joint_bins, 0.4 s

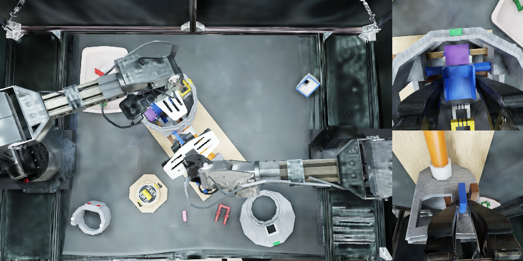R joints 4 20 0 -28 56 -110, 55 38 123, 38 29 -88, -60 80 0, 10. L joints 24 22 -8 -4 89 167, 150 89 123, -16 21 -96, 80 60 0, 40. Camera 7 6 846, 10 -2 -99, 0 -100 2

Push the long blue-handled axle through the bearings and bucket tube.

128 128 129 128 127 128 0 128 128 128 128 128 128 0
